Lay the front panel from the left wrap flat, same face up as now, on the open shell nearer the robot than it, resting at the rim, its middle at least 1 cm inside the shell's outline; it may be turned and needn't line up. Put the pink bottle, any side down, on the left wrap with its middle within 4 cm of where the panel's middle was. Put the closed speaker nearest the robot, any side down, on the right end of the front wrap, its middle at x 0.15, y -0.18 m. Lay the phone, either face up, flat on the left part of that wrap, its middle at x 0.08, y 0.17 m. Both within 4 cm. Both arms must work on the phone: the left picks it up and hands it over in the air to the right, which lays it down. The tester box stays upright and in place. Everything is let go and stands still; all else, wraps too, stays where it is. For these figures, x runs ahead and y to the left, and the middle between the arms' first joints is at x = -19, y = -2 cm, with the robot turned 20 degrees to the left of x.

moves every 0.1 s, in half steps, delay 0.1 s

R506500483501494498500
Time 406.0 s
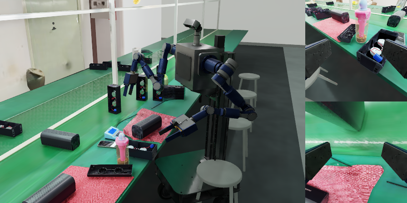C520 R452690795476596489535519592086e513669783 L517688609413538467465502594086e651673658

R519506466503486497500
R530506443505476498500
R537506424506468496500
R543504407508460495500
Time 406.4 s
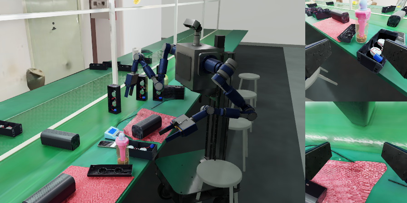C520 R456690784478597488521516596086e517668781 L517688609413538467465502594086e651673658

R549504397508456495500
R553506392508456495500
R553506392508456495500
R551504391508456495500
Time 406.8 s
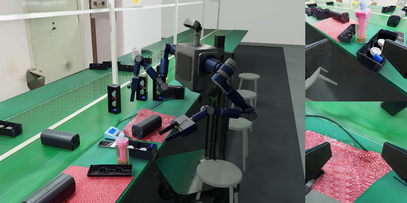C520 R468690758486598489485509598086e524666775 L517688609413538467465502594086e651673658

R550504393508456495500
R550504393508456495500
R551504391508456495500
R551504391508454495500
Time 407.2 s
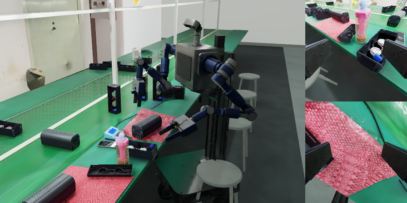C520 R477691737492599492458504591086e527661769 L517688609413538467465502594086e651673658

R550502393508454495500
R550502393508456495500
R550502393508456495500
R546502406508460496500
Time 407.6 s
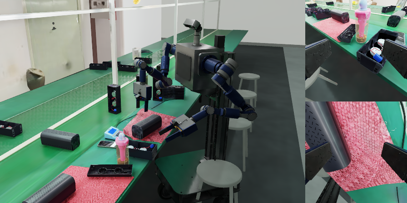C520 R486691714498600497431501572086e528652761 L517688609413538467465502594086e651673658

R541502417506466496500
R531504439505474498500
R522502459503482499500
R514502480501492498500
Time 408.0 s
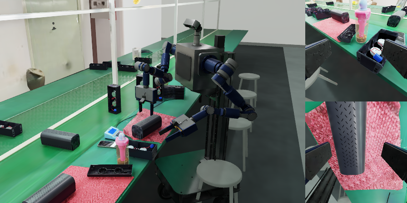C520 R492691700499600500418499558086e527644755 L517688609413538467465502594086e651673658

R506504496
R504504500
R506504500
R504504501
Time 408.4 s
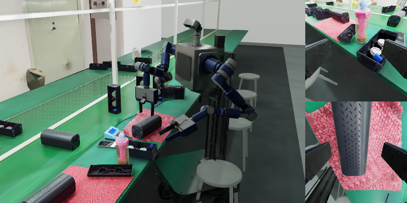C520 R493690699499600500418499557086e527642754 L517688609413538467465502594086e651673658

R504504501
R506504500
R504504500
R504506501
R504506501
R504504501
R506504500
R506504500
R506516496
R505526491501496498500
R507546486
R508562479503496497500
R508558490
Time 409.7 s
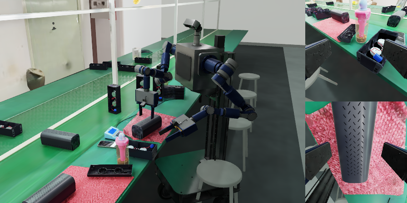C520 R494699696500600501417500555086e527642754 L517688609413538467465502594086e651673658

R507546498
R506534500
R506524502
R506514502501500498484
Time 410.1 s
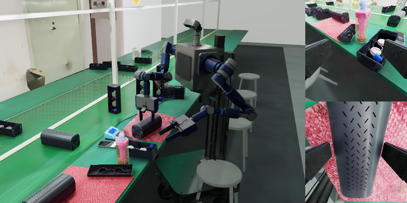C520 R493705695499600500417499555086e527643755 L517688609413538467465502594086e651673658

R506506502501498498484
R506504500499498497486
R508506501501500498486
R508506501501498498486
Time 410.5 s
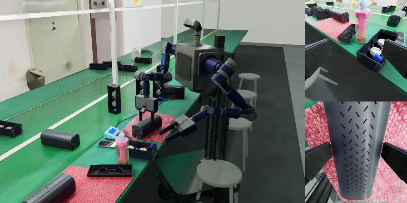C520 R493705695499600500417499555085e527643755 L517688609413538467465502594086e651673658

R506498500
R506490500
R506478500
R506468502
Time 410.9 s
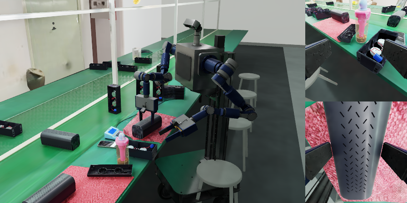C520 R493703696501600501417500556085e527643755 L517688609413538467465502594086e651673658

R504474500
R504484500
R506494500
R504500500
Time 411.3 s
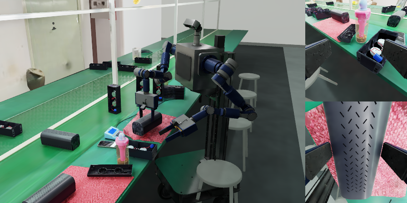C520 R493699696501600501417500555085e527641754 L517688609413538467465502594086e651673658

R504504501
R506504500
R506504500
R504504500
R504504500
R506504502
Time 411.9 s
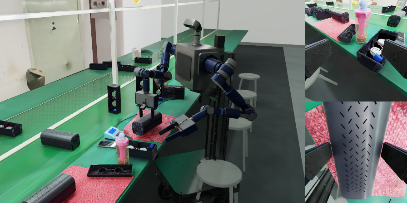C520 R493699696501600501417500555085e527641754 L517688609413538467465502594086e651673658

R506504502
R504504500
R504504500
R504504500
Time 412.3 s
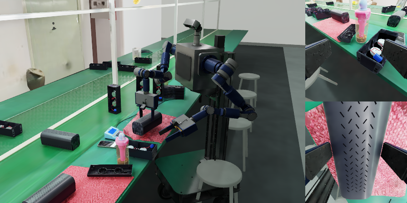C520 R493699696501600501417500555085e527642754 L517688609413538467465502594086e651673658

R506502500
R505504515
R503504527
R501506549
R500506568500500500490
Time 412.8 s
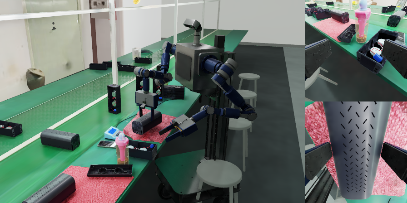C520 R493698701501600500417500555085e528647758 L517688609413538467465502594086e651673658

R501506588
R500508604
R498508608
R498508610501502498490
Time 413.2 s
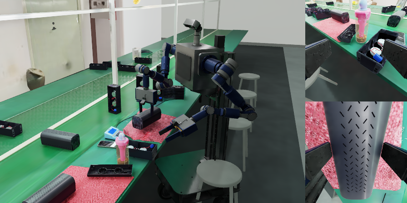C520 R491699723500600501417500556085e529660768 L517688609413538467465502594086e651673658

R496506609
R496506609
R498508610
R498506610502502501490
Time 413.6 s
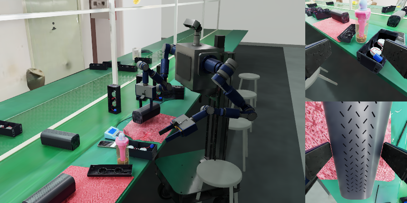C520 R490699746500600500417500556085e527670780 L517688609413538467465502594086e651673658

R496506607
R495506605
R497508588
R498510574e508518535
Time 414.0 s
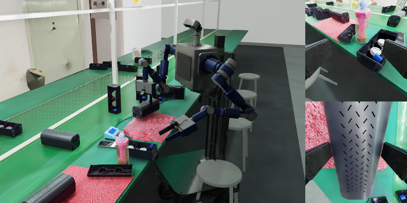C520 R488699770499600501418499557085e526676792 L517688609413538467465502594086e651673658

R502520546e525516520
R505532521
R504532508
R504528501
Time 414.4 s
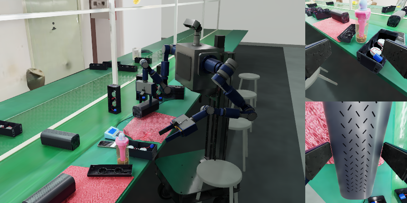C520 R488704774500600500418500557085e528679796 L517688609413538467465502594086e651673658

R506516500
R506506502
R504504501
R504504501
R504504500
R504504500
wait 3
R502502501500500500514
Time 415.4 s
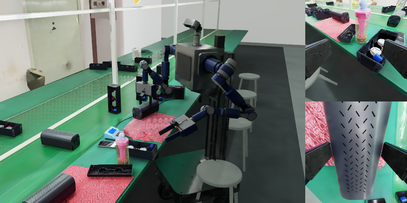C520 R488705774500600500418500557085e530679797 L517688609413538467465502594086e651673658

hold
hold
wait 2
R495490492 L486502497
R490482486 L472504496
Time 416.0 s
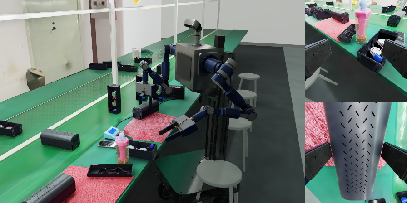C520 R488705773500600501418500557085e528678796 L516689609414538467465503594086e648674657

R479464471 L443506492
R469450457 L421508490
R460452451 L402506487501500503500
R457460450 L391508483
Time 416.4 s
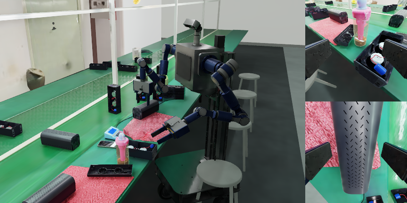C520 R482696765500600501418500557085e521674789 L500691607414538467465502594086e634680652

R469474463e483468453 L401508485
R479484475e498478465 L411504486501500503500
R492492488 L439502492
R497498497 L462500494
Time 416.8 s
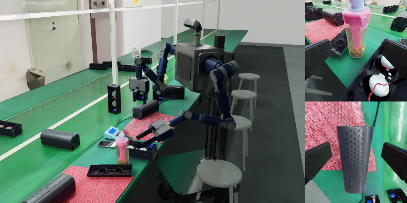C520 R477692759500600500418499557085e517668782 L482693604413537468466501594086e617685648

L482500497
L496500500
hold
hold
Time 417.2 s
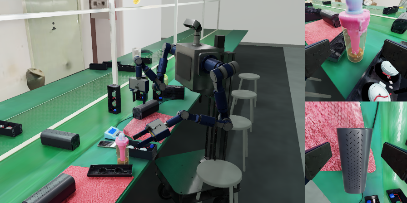C520 R477692759500600500418499557085e517668782 L480693604413537468465501594086e613685647

L488504493
L474508488
L454512481
L438518473
L432518471
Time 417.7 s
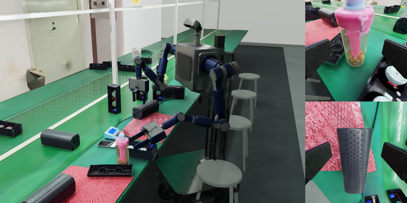C520 R477692759500600500418499557085e517668782 L471697600413538468465501594086e606685644

L434518471501500503500
L450512479
L466506487
L483502494500500500462
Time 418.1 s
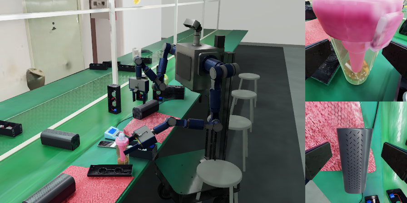C520 R477692759500600500418499557085e517668782 L460700595413537468465500594086e597684641

L496500499500500500462
L500500500500500500482
L500498500500500500483
L500500500500500500483
L500488500
L500476500
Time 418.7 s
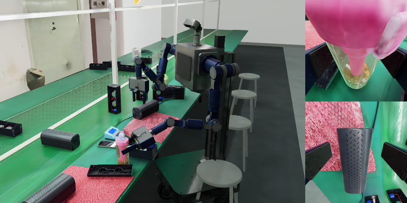C520 R477692759500600500418499557085e517668782 L460700595413538468465499594066e595684640

L498474499
L499474497
L500484500
L500496500
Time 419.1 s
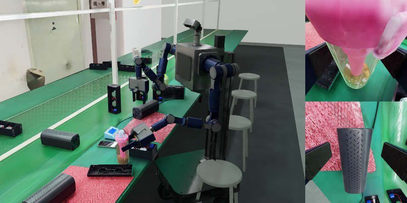C520 R477692759500600500418499557085e517668782 L459696595413538468465499594066e594683639

hold
hold
L482500502
L465500502
L435500502500504500490
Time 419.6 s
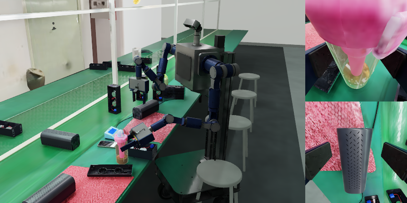C520 R477692759500600500418499557085e517668782 L454697595413538468466501594066e588682638

L411500503
L405498503499504502490
L405496503499506502490
L435496491
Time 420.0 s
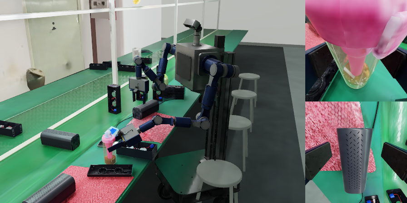C520 R477692759500600500418499557085e517668782 L437698596412538471469501595066e576678637

L462494482
L492498469500496500490
L515496461499492502490
L522498457499492502490
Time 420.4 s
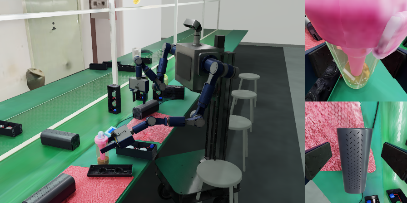C520 R477692759500600500418499557085e517668782 L433697590413537469466500594066e570675635

L524500458500492500490
L527500457500492500490
L524500458500492500490
L525500456500492500490
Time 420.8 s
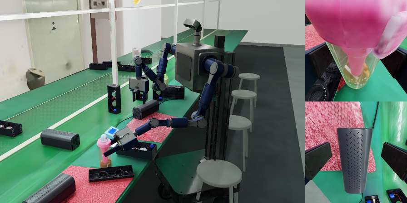C520 R477692759500600500418499557085e517668782 L439697581415538464461499592066e573675634

L524500458498494499490
L524500458498494499490
L524498458500492500490
L524500458500492500490
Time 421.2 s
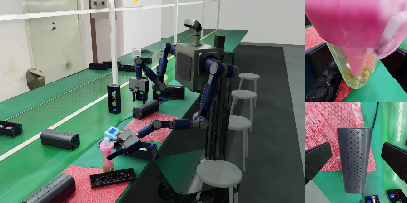C520 R477692759500600500418499557085e517668782 L444697572417538459456500590066e575676631

L524500458500492500490
L521500465500494500490
L516500474500496500490
L507498486
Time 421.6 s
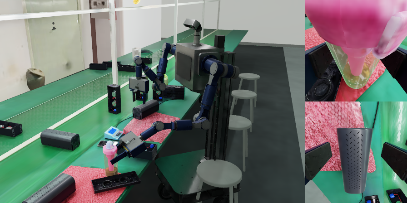C520 R477692759500600500418499557085e517668782 L449697564419538455451500587066e577676630

L501498496
hold
hold
L493500512500502500490
L484500526500504500490
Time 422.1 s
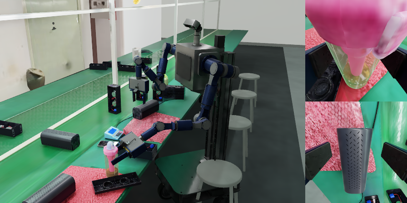C520 R477692759500600500418499557085e517668782 L449697564419538455452500588066e577676630

L481504529498506499490
L480508531498506499490
L489512519
L496516505
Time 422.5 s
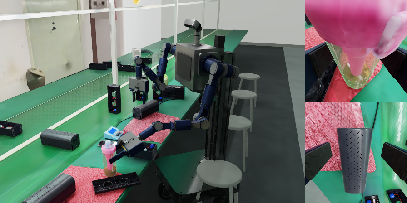C520 R477692759500600500418499557085e517668782 L445699570417538458455501589066e575676631

L500510500
hold
hold
hold
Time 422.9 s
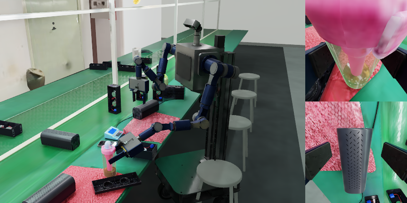C520 R477692759500600500418499557085e517668782 L445700570417537458455501589066e575676632

L500502500502500501521
L500500500502500501521
L500500500500500500510
hold
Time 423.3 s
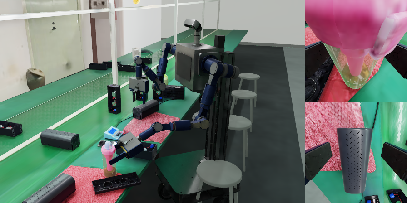C520 R477692759500600500418499557085e517668782 L445700570417537458455501589086e576676632

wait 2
L514496507
L529490515
L554484526
L577480539
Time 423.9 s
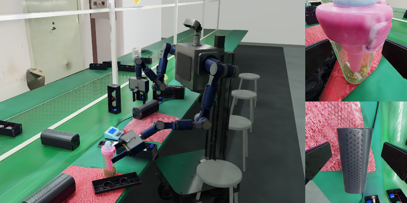C520 R477692759500600500418499557085e517668782 L451696573417536458455500589086e581678633

L569488555502506490500
L553490571502510484500
L529494594503518475500
L511500613506524466500
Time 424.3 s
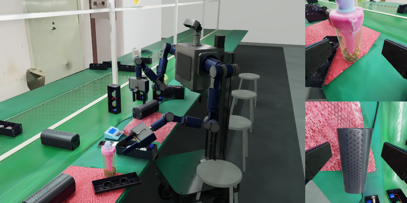C520 R477692759500600500418499557085e517668782 L463695589419548465463504593086e589681632

L506498617506526462500
L504494621505526463500
L504494621505526463500
L504494621505526463500
